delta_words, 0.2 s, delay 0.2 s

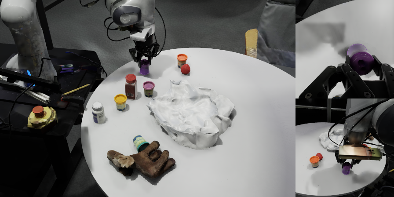R -16 857 1160, 0 100 0, 90 0 43, 46. Camera 906, 0 68 73, 100 0 0

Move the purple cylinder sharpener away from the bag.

R left 1 up 2 near 1 open 17
